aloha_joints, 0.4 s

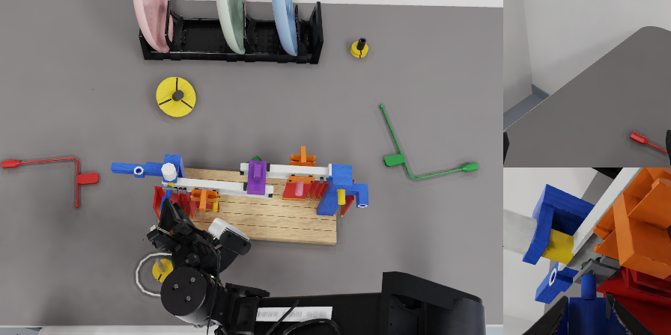R joints 76 105 52 36 51 78, 242 106 154, 90 37 -21, -2 -46 -89, 21. L joints 66 23 46 -47 31 7, 161 431 274, 75 54 -38, 60 -80 6, 85. Camera -5 9 853, 42 -4 -91, 0 -100 4
[1.159, 0.393, 0.807, -0.816, 0.547, 0.116, 0.99, 1.321, 1.825, 0.913, 0.633, 0.887, 1.353, 0.24]

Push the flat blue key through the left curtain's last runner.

[1.159, 0.393, 0.807, -0.816, 0.547, 0.116, 1.00, 1.313, 1.907, 0.816, 1.035, 0.862, 1.426, 0.00]
